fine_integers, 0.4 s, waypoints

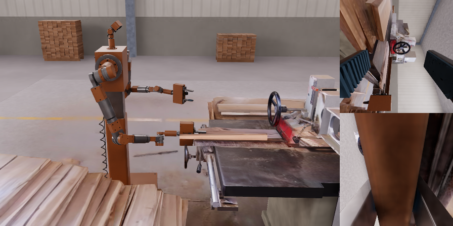R 605 -218 10, 100 -5 0, 0 0 -100, 20. L 560 280 121, 84 -54 0, 1 1 100, 69. Base. Camera 352 -2086 841, 1 94 -34, 100 -2 0
60475,-21818,1035,-11847,12509,-12462,1952,56046,28042,12135,14211,7882,7717,6930,0,0,0

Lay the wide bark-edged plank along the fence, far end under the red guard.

63258,-21936,1233,-11741,12647,-12430,4158,56044,28021,12137,14202,7889,7724,6990,1,-1,-4
